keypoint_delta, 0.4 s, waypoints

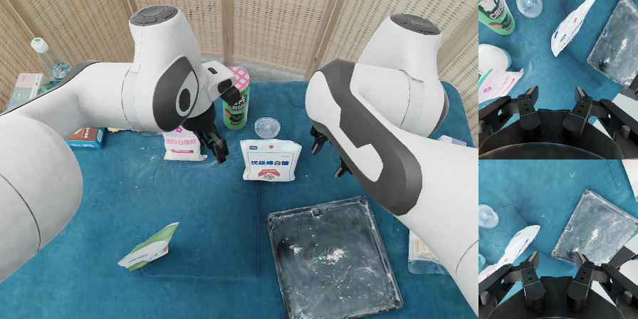R 196 657 254, -13 96 -24, 59 -11 -80, 60. L -59 660 281, 18 96 -21, 59 -28 -76, 60. Camera 872, 0 93 36, 100 0 0

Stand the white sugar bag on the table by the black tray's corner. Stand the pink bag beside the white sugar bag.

R443500564512502512442492494 L404502598479494473545497511
